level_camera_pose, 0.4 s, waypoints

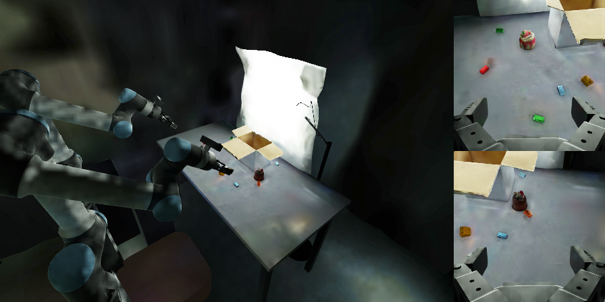R -18 569 714, 51 68 54, 72 0 -69, 85. L -310 567 1110, 63 70 34, 47 0 -88, 85. Camera 873, 0 57 82, 100 0 0
R496642428551568554572500431085 L423642527563570534547500412085

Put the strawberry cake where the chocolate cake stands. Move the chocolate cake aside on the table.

R514662451544570557579500439085 L447659542564570531543500410085
